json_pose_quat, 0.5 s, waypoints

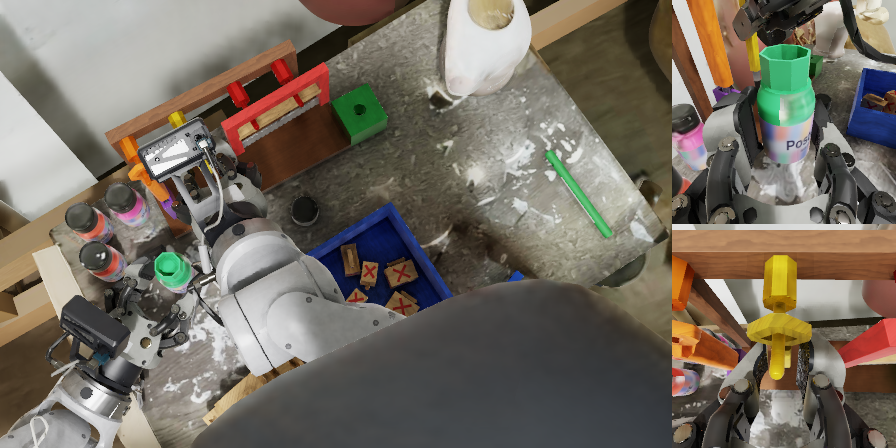R 482 46 143, 86 11 -50, 12 -99 0, 24. L 386 110 100, 58 -81 8, -82 -58 0, 41. Camera 181 7 1022, 19 -8 -98, -38 -92 0
{"right": {"position": [0.482, 0.046, 0.143], "rotation": [0.031, -0.864, -0.053, -0.500], "gripper": 0.024}, "left": {"position": [0.386, 0.110, 0.100], "rotation": [0.338, 0.604, -0.310, 0.652], "gripper": 0.041}}

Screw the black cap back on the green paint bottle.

{"right": {"position": [0.443, 0.040, 0.141], "rotation": [0.033, -0.867, -0.078, -0.490], "gripper": 0.054}, "left": {"gripper": 0.000}}
